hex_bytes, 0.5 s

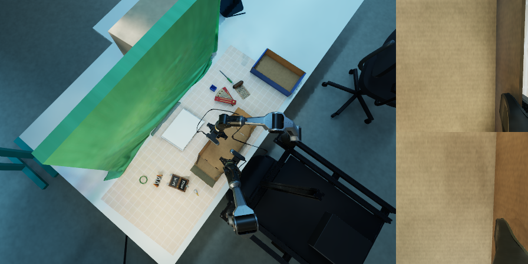R 109 1162 225, -14 98 -16, -79 -1 61, 17. L 204 1159 48, 17 97 19, 79 -2 -61, 2. Camera 1218, 0 98 21, 100 0 0

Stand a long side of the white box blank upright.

80483F7FC8107F57FEFFF8147EC7F68258117F8FFF
